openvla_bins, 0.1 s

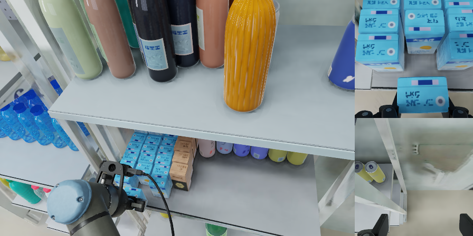R 463 33 348, 25 22 94, 96 11 -27, 88. L -131 242 728, 22 29 93, 96 12 -26, 50. Camera 757, -12 -65 -75

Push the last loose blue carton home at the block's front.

128 128 128 128 128 128 255 127 128 128 128 128 128 29
